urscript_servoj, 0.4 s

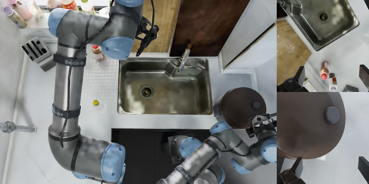R joints -149 -48 -140 -46 94 -73, 73 -629 265, 35 -47 -81, 13 -83 54, 88. L joints -112 -103 -44 -119 93 109, 457 -36 534, 8 2 -100, -75 66 -5, 88. Camera 66 -12 1256, 25 -4 -97, -15 -99 0
servoj([-2.6085, -0.8401, -2.4465, -0.8065, 1.6373, -1.2659]) # right
rq_move(0) # right
servoj([-1.9531, -1.7962, -0.7624, -2.0817, 1.6172, 1.8992]) # left
rq_move(0) # left

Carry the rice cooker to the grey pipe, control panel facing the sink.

servoj([-2.6458, -0.8477, -2.4541, -0.7949, 1.6350, -1.3068]) # right
